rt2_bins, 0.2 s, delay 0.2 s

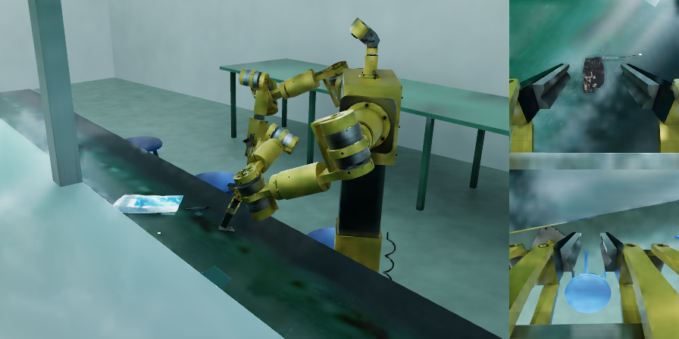R 370 -215 111, 12 8 -99, 58 -81 1, 27. L 417 74 34, 42 -3 -91, -6 -100 1, 69. Camera 77 1766 859, 13 -93 -34, -99 -14 0

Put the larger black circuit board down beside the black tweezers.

0 128 128 128 128 128 128 177 128 128 125 128 128 128 64
